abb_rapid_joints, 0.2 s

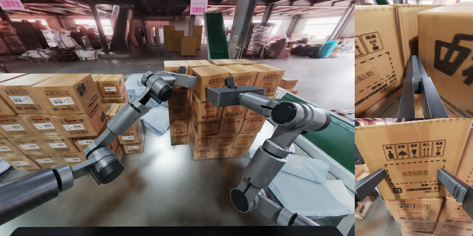R joints 151 -116 -84 -110 -13 91 -16, 643 -169 552, 96 18 -20, 19 -98 0, 76. L joints -152 -118 125 -63 3 53 -22, 786 -70 548, 81 -53 -25, -55 -84 0, 0. Torso joints 651. Base. Head 0 36. Camera 141 -1 754, 81 0 -58, 0 -100 0
T_ROB_R: MoveAbsJ [150.8,-116.3,-83.7,-110.2,-12.7,91.3,-16.3], vmax, fine, tool0;
T_ROB_R: g_MoveTo 76.2;
T_ROB_L: MoveAbsJ [-151.9,-118.4,125.2,-63.0,2.7,53.2,-22.0], vmax, fine, tool0;
T_ROB_L: g_MoveTo 0.0;
Set_torso [651.2];
Set_base [0.0,0.0,0.0];
Set_head [0.0,35.9];

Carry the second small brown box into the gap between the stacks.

T_ROB_R: MoveAbsJ [151.5,-117.0,-84.3,-110.1,-13.7,91.7,-15.8], vmax, fine, tool0;
T_ROB_R: g_MoveTo 76.5;
T_ROB_L: MoveAbsJ [-151.7,-117.7,125.1,-65.0,1.4,54.2,-21.1], vmax, fine, tool0;
Set_base [-0.2,0.0,0.0];
Set_head [0.0,35.8];
